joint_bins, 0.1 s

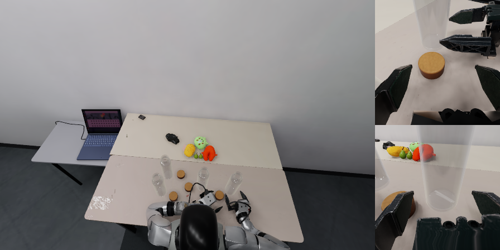R joints 23 -79 42 -17 41 -45 -28, 232 -207 49, 95 24 -21, 25 -97 1, 81. L joints -37 25 -70 -30 -51 34 33, 195 -109 56, 46 -79 -41, -87 -50 -1, 81. Camera -86 37 1017, 64 3 -77, 6 -100 0

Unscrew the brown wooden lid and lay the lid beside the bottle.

133 124 127 126 127 124 126 254 128 128 128 128 128 128 128 254
